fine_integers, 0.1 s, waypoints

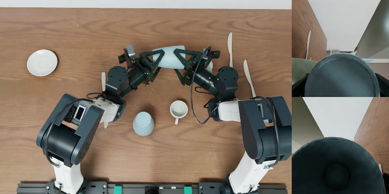R 424 -76 164, 63 78 -2, -3 0 -100, 91. L 424 -20 170, 65 -76 -2, 2 0 100, 66. Camera 28 35 899, 34 -1 -94, 0 -100 1
42391,-7558,16403,-15184,5534,-5089,9120,42414,-2048,17011,15092,5703,5449,6563

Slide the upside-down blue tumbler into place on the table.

40131,-10495,16711,-15102,5416,-5210,9146,42204,-1245,16799,15591,5613,5639,5852
